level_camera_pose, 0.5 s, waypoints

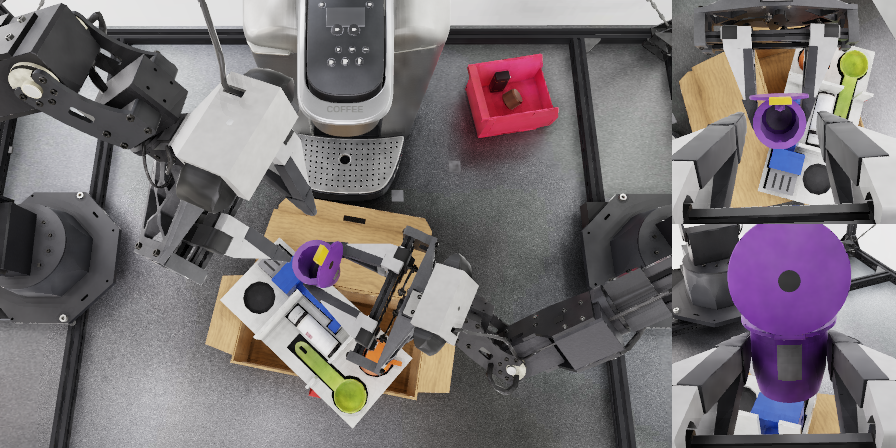R -27 553 106, -90 12 43, 43 -2 90, 41. L -45 419 113, 58 76 -29, -43 -2 -90, 39. Camera 815, -2 96 27, 100 2 0
R493638277410512543543498590041 L489605278558576471457498410039

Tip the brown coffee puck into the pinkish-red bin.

R493636276410510542543500590030 L489605278558576471457498410040
